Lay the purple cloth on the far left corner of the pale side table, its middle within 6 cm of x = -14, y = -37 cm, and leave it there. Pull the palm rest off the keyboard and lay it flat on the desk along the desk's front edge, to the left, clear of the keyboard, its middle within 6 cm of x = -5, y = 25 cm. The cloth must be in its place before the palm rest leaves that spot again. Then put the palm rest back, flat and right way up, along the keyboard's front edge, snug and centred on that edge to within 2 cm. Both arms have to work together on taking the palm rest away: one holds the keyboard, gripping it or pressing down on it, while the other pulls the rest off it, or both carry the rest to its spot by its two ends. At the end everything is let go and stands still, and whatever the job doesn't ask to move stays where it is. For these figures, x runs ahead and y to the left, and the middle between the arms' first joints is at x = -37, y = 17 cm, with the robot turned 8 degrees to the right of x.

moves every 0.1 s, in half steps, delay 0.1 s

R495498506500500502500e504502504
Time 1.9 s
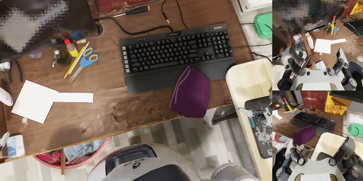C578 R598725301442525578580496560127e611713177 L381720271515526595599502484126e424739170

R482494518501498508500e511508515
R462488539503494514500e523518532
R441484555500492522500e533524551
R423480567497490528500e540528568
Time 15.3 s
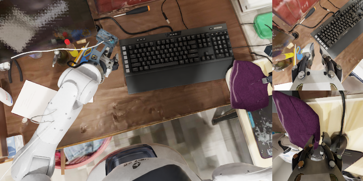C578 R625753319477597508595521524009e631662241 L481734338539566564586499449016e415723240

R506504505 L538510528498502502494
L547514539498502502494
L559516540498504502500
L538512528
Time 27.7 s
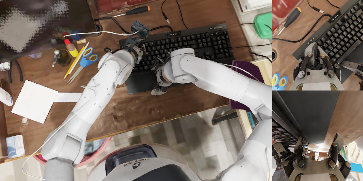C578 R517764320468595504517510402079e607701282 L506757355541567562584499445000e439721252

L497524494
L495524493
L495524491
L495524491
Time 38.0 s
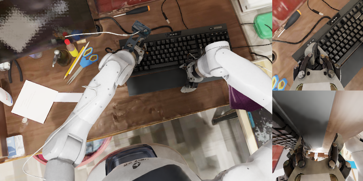C578 R547764323468595499519505402080e621696269 L508757356542565563583499445000e439721252

L487534489491498505500
L487534489491498505500
L487536489491498505500
L487536489491498505500
L487534489491498505500
L487534487491498505500
R502500504500502500500 L487536487491500505500
R501500508502504500500 L487536489492500503500
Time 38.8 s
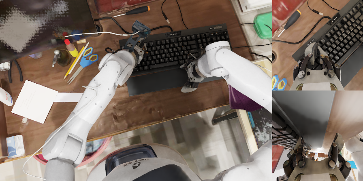C578 R547764323469595499519505402080e622696269 L508757356542565563583499445000e439721252

R499504506 L487534489492500503500
R498508502 L487534489491498505500
R498510498 L487536489491498505500
R498510498 L487536489491498505500
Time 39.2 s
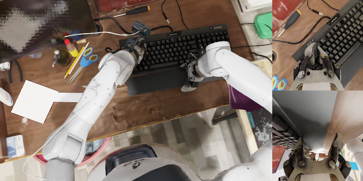C578 R548765324469595501517506402080e622696269 L508757356542565563583499445000e439721252

R500500500 L487534489491498505500
L487534489491498505500
L487534489491498505500
L487536489491500505500
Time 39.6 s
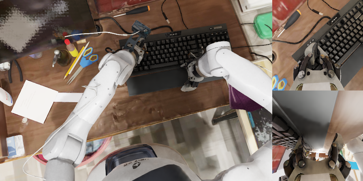C578 R548765324468595501517506402079e622696269 L508757356542565563583499445000e439721252

R500506496 L487536489491500505500
R501510492 L487534489491498505500
R501514488 L487534489491498505500
R501516484 L487534489491498505500
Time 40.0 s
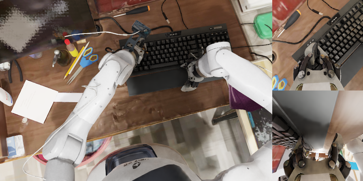C578 R548765324468595501517507402079e622696268 L508757356542565563583499445000e439721252

R502518478 L487534489493498505500
R504520474 L487534489493498505500
R505522472 L487534487492498503500
R505524470 L487534489492500503500
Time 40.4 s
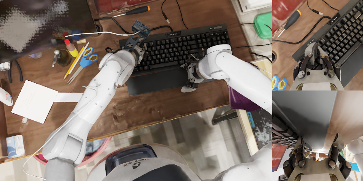C578 R548766323468595504516509402082e623696267 L508757356542565563583500445000e440721252

R505524470494498497500 L487534489492500503500
R507526467494498497500 L487536489492498503500
R507526465492496497507 L487536489492498503500
R507526465492496497500 L487534489491498505500
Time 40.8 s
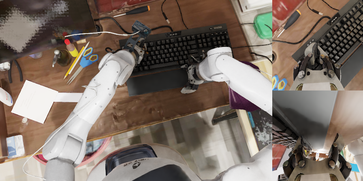C578 R548766323467594505515511402083e624696266 L508757356542565563583499445000e439721252

R507528465492498497500 L487534489493498505500
R505526466492498497500 L487534489494498503500
R501512484 L487532489494498503500
R501514486 L487532489492498503500
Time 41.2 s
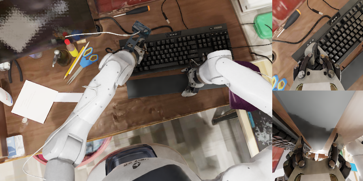C578 R549768319468595503516509402081e624696265 L508758356542565563583500445000e439721252

R501514486 L487532489492498503500
R501512486 L487532489492498503500
R501512486 L487532491492500503500
R501514486 L487532491492500503500
R501514486 L487532491493498505500
R501512486 L487532491493498505500
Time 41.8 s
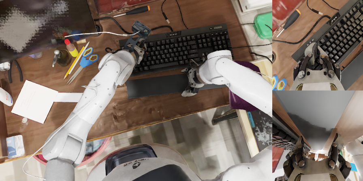C578 R549768319468595503516509402081e624696265 L508758356543565563583499444000e439721252

R501512486 L487532489493498505500
R501514486 L487532489492498503500
R501514486 L487532491492498503500
R501506490497500494500 L487532491492498503500
R501498494499500486500 L487532489493498505500
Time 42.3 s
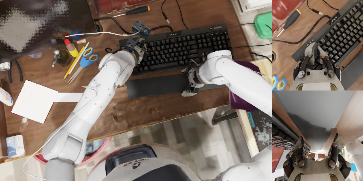C578 R549768319469595503516508402080e624696265 L508758356542565563583499445000e439721252

R499498494502500476500 L487532489493498505500
R495498493505502470500 L487532491492498503500
R493498491507500471500 L487532491492498503500
R491498489507500471500 L487532489492500503500
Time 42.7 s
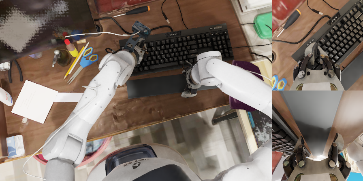C578 R550768318487599505515507401080e620696270 L508758356542565563583499445000e439721252

R491498493503500484500 L487532489493500505500
R488498497 L487532491493498505500
R496498502e497484506 L487532491493498505500
R494498499e497484506 L487532491492498503500
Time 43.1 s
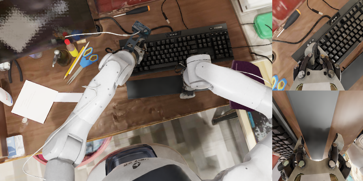C578 R549768317497600507515508401080e617696274 L508758356542565563583499445000e439721252

R496498502 L487532491492498503500
R496498502 L487532491493498505500
R496498500 L487532491493498505500
R496498500 L487532491493498505500
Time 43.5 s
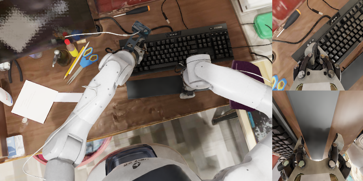C578 R549768317498600507515508401080e617695275 L508758356542565563583499445000e439721252

R496498500 L487532491492498503500
R496498500 L487532491492498503500
R496498502 L487532491493498505500
L487532491493498505500
L487532489493498505500
R498502500 L487532489492498503500
R498506500 L487532491492500503500
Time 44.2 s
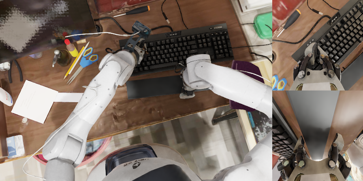C578 R549768317497600507515508402080e617695275 L508758356542565563583500445000e439721252

R500510500 L487532491492500503500
R500500500 L487532491493498505500
R500500500 L487532491493498505500
L487532491494498503500
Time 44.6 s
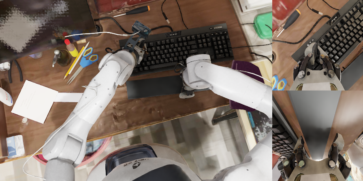C578 R549768318497600508516508402081e617695275 L508758356542565563583499444000e439721252

L487532491492498503500
L487532491492498503500
R500502502502500500474 L487532491494498503500
R500502500502500500474 L487532491493498505500
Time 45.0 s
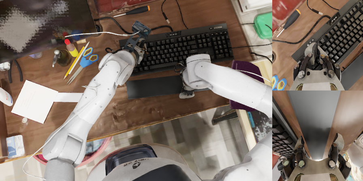C578 R548768318497600508516508402077e617695275 L508758356542565563583499445000e439721252

R502504498500500500483 L487532489493498505500
R502504498498500500483 L487532489493498505500
R502504498498500500483 L487532491492498503500
R502504498 L487532491492498503500
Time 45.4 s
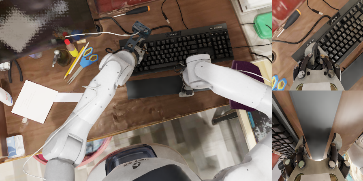C578 R548768318496600508516509402072e617695275 L508758356542565563583500445000e439721252

R502504496 L487532491492498503500
R502504496 L487532489493500505500
R502504498 L487532489493500505500
R502504498 L487532491492498503500
R502504496 L487532491492498503500
R502504496 L487532491492498503500
R502504498 L487532491493498505500
R502504498 L487532491493498505500
R502500498 L484514482493498505500
R502498498 L480500478492498503500
R500498500 L482490480
R500498500 L489488491
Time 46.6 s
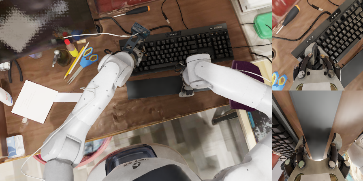C578 R548768318496600508516508402072e617694275 L506758353541568561584499445000e438721251

R500496502 L496480496
R500496502e500480504 L495480493
R500494502e500478504 L494480495
R502494502 L494484497
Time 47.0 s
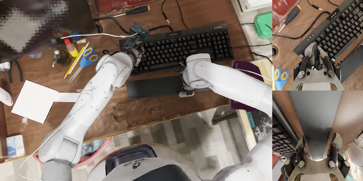C578 R549767318497600507516508402072e617693275 L505755351541569560584499445000e436722251

R498496502 L494486497
R498496502 L494486497
R498496502 L496486498
R498496502 L496486498
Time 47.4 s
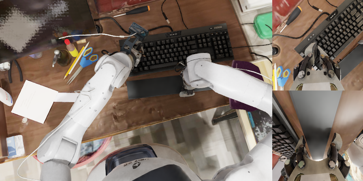C578 R549767318497600507516508402072e617692275 L504753350541569560584499445000e435722250

R498496502e498482504 L494488499
R498496502e498484504 L496492502
R500496502 L496494502
L498496502
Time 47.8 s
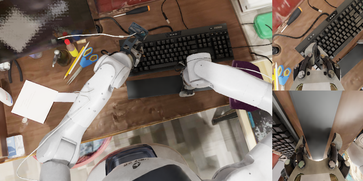C578 R549767318497600507516508402072e616690276 L504751350541569560584498445000e434721250

L498496502
L498496502
L498496502
L498496502
L498496502
L498496502
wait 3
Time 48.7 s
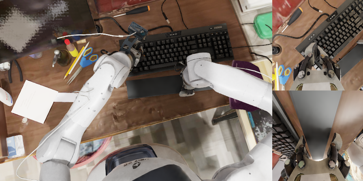C578 R548766318497600508516508402072e616690276 L504751350541568561584498446000e433722250

hold
R484500497 L475492486502500500500
R470500495 L450482471
R463500492 L437482464502498498500
R476502496 L460488474
R468502495 L462488472502498498500
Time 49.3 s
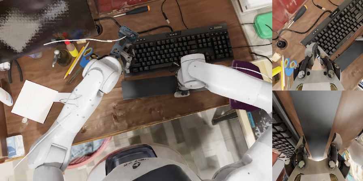C578 R543766317496600508516508402072e613689279 L495747345540567562584499446000e426723246

R455502492e465486529 L453484465
R443502489e457482534 L439482464502498498500
R466502497 L460488476
R464502497 L460488474502498498500e477514468
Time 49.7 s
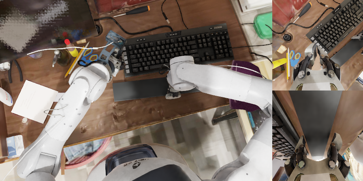C578 R534766316496600508516508402072e606688284 L485744339540566563585499447000e418725239

R452502494 L453484465e472514459
R443502489 L439482464502496498500
R464502495 L460488476
R463500490 L460488474502498500500
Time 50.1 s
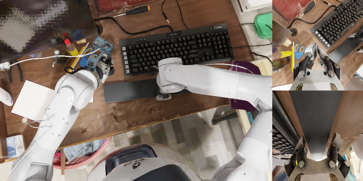C578 R524766314496600508516508402072e599687289 L475740334540565565586499449000e411727232

R453500484500498500490 L451484467502500498500
R442500478 L437482464504498498500
R465502487 L458490476
R463500483500496498490 L460488474
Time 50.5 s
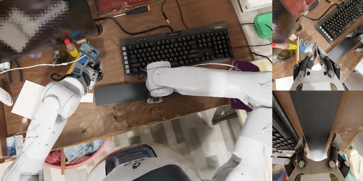C578 R515766311496600508517508402072e591687292 L465737328539563567586499450000e404726224

R454498476500494498490 L451482467502500498500
R443498467500490500490 L435480466
R464500479 L458488476502498500500
R464500479498496500490 L458488476502496498500e485500462
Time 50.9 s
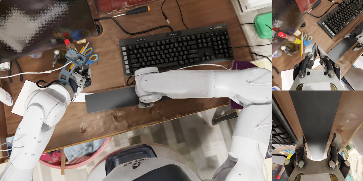C578 R506765306496600508522509403072e583687295 L456733322540562568587499450000e398724216

R454500474498494500490 L451484467e482498452
R445498467500492500490 L437482464504496498500
R464500477 L458488476
R464500479500496500490 L458490474
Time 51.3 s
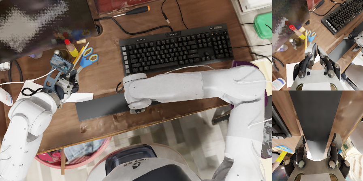C578 R497764300496600508526508404072e575687297 L446730316539560570588499452000e394723208

R456502474498496500490 L451484469
R447500467498494500490 L435480466504496500500
R466502479 L456488476
R466502479 L456490474
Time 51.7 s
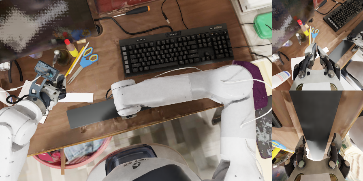C578 R488764295496600507529508405072e566688297 L436726310539559571588499453000e390719199

R458504476 L451484469502498498500
R449504467 L437480466e493488447
R468504479 L456490476
R462504476e462520494 L479498490
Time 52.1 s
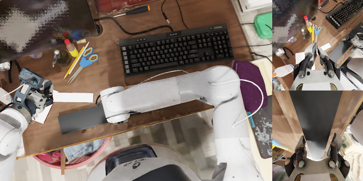C578 R480764290496600507529508405072e557689297 L427723304538557572588500453000e388716191

R452504473e453524492 L496504498
R447506465 L500504498
R471504483
R477504488
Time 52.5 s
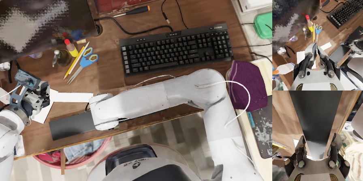C578 R472765284496600507530508405072e549692295 L425722304538557572589500454000e388716189

R475506488
R475506484
R481506490
R485504493
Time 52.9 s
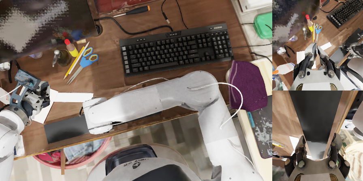C578 R467765281496600507529508405072e544693294 L425722303538558572589499454000e388716189

R486504495e488516495
R490504495e492516495
R492508495
R494510497
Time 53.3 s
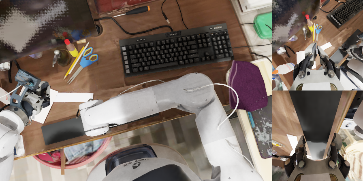C578 R465766280496600507529508405072e542694293 L425723303538558572589499454000e388716189

R494512499
R494512497
R498508500500500500514
R500506502500500500511
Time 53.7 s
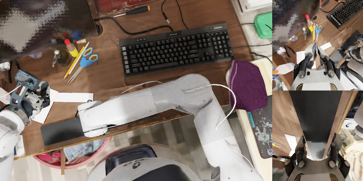C578 R464767279496600507529508405073e541695292 L425723303538558572589499454000e388716189

R500504502500500500508
R500504502
R500504502
R502504500
R502504500
R500504500
R500504502
R502504502
R502504502
R502504500
R502504502
R502504502
R502504502
R502504502
R502504502
R502504500
hold
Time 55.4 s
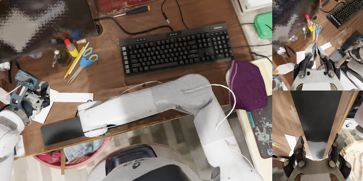C578 R464768279496600507529508405082e541695292 L425723303538558572589499454000e388716189

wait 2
R500506500
R500508500
R500510500
R500500500
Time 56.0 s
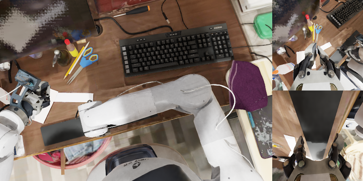C578 R464768279496600507530508405082e541696292 L425723303538558572589499454000e388716189

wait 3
R500502500500500500472
R500502500500500500472
R500504502500500500482
R502504502500500500483
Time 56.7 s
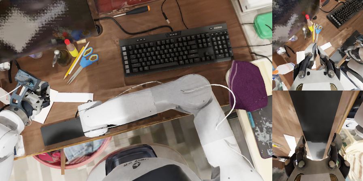C578 R463768279496600507530508405072e541696292 L425723303538558572589499454000e388716189

R502504502500500500483
R502504502500500500483
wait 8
R502500502
R500496500
R500492500
R500488500
R523484512
R548482523
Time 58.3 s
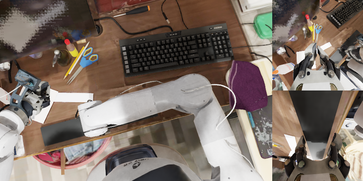C578 R464767279496600506530507405072e542695293 L425723303538558572589499454000e388716189

R563486536502502500490
R561492538502504500490
R557494539
R553496537500504500490 L525506516
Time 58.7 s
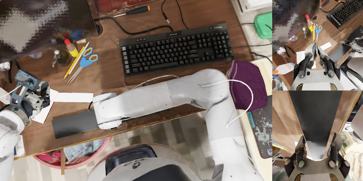C578 R476766286496600507528508404072e554694296 L425723303538558572589499454000e388716190

R551496537 L549512531496502502500
R553496535500504500490 L569514537494506501500
R538496526 L548506527
R536496525 L548506527498504500500
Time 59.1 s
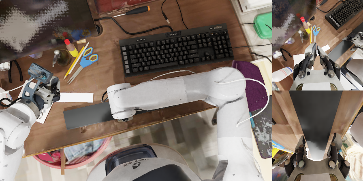C578 R487765293497600507525507403072e565693297 L434725308538560570588499452000e390718198

R543496530500502500490 L555512533496504502500
R555498539 L569512539496506502500
R538498528 L548506529
R536496525502504502490e537480495 L548506527498504500500
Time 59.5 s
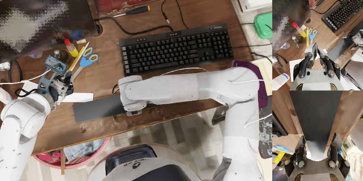C578 R496765299497600506524507403072e574692296 L444727314539563567587499450000e393721209

R543496530e543478494 L555512533496502502500
R557496539500504498490 L567514536496504502500
R538496528 L548508527
R538498522 L548508527496504502500e516492546
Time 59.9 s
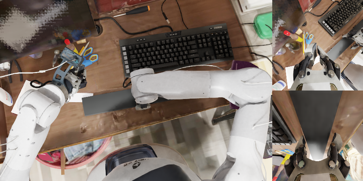C578 R505765305497600506522507403072e583689295 L455730320540565565586499448000e398723219

R550500525502502500490 L555512533494504503500e521488556
R560502528 L565512538496504504500
R539500518 L548508527
R541498512 L548510525498504502500
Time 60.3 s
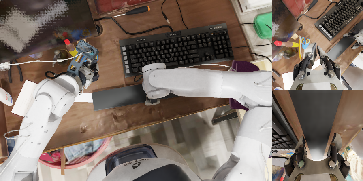C578 R514766310497600507521507402072e591689292 L465732326540567562584499446000e403722229

R551498511 L555514531496504502500
R561502514e550484477 L567514534
R541500510e534482483 L548510525498502502500e521486538
R541498510 L548510525e521484534
